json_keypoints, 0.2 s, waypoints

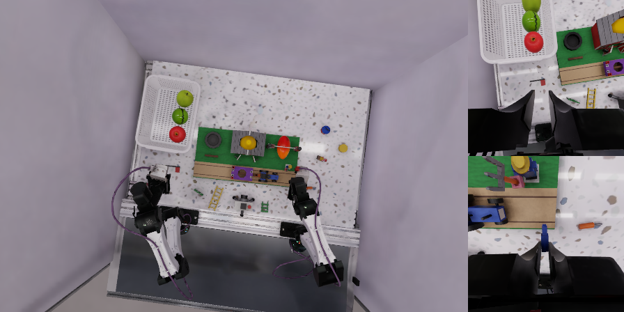R 200 -228 66, 36 3 -93, 3 -100 -2, 11. L 205 338 238, 76 -9 -65, -12 -99 -1, 27. Camera 274 52 1429, 4 1 -100, 13 -99 -1
{"right": {"points": [157.5, -231.8, 177.9, 199.8, -212.6, 66.2, 200.9, -244.0, 65.6]}, "left": {"points": [114.5, 348.3, 316.1, 202.6, 314.2, 238.3, 208.2, 361.3, 238.6]}}

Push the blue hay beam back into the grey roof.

{"right": {"points": [158.1, -230.4, 189.7, 202.7, -216.5, 78.7, 203.3, -237.4, 78.3]}, "left": {"points": [114.6, 349.4, 316.4, 202.3, 314.3, 238.6, 208.3, 361.4, 238.7]}}
